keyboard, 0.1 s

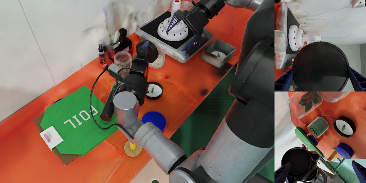R 158 576 750, -72 56 -41, 68 69 -25, 103. L 34 550 644, 20 0 98, 0 -100 0, 90. Camera 772, 0 77 64, 100 0 0

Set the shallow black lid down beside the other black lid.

R> a21 r8 s9 k4 q1 j4 L> x16
